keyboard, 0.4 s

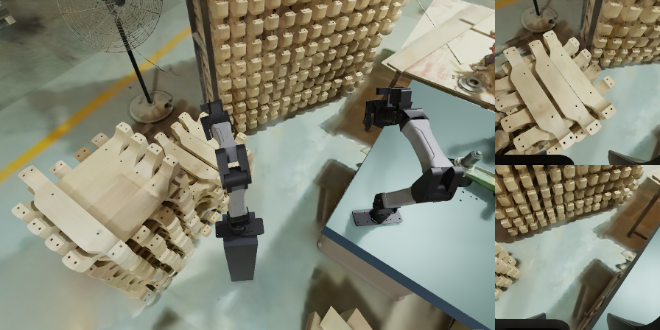R 536 876 775, -4 67 74, 100 -1 7, 74. L -122 982 792, -17 74 65, 94 -8 33, 73. Camera 1109, 1 84 54, 100 -1 0

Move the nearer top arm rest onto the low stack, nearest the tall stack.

L> d5 r5 e1
